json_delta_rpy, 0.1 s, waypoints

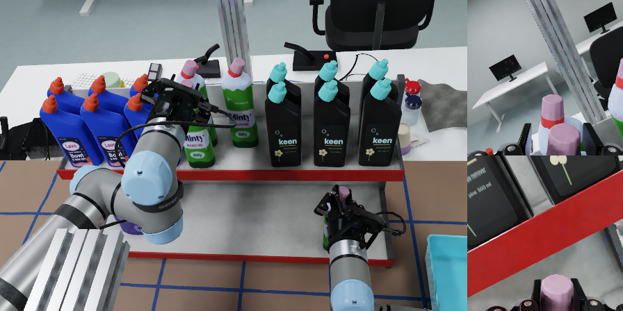R 672 -270 302, 98 0 -18, -8 -89 -45, 31. L 727 61 599, 99 1 -17, -7 -89 -45, 49. Camera 13 -198 1196, 65 17 -74, 11 -99 -13

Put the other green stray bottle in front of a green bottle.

{"right": {"position": {"x": 0.6, "y": -0.2, "z": 2.1}, "rotation": {"roll": 0.1, "pitch": -0.6, "yaw": 0.4}, "grip": 0.00}, "left": {"position": {"x": 0.9, "y": -0.5, "z": -5.5}, "rotation": {"roll": 0.2, "pitch": 0.5, "yaw": 0.0}, "grip": 0.62}}
